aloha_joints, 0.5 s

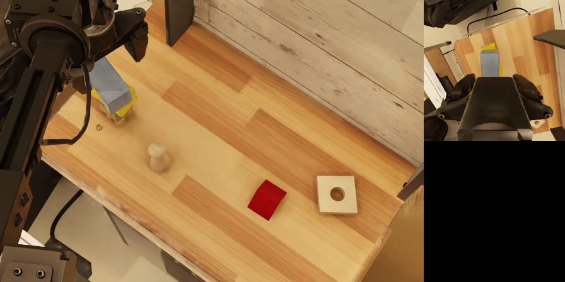R joints 30 1 17 1 71 -43, 253 151 148, 0 0 -100, 95 -31 0, 55. Camera 74 -109 767, 27 19 -94, 59 -81 0
[0.520, 0.012, 0.299, 0.024, 1.243, -0.746, 0.98]

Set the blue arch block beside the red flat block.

[0.555, 0.041, 0.314, 0.022, 1.214, -0.726, 1.00]
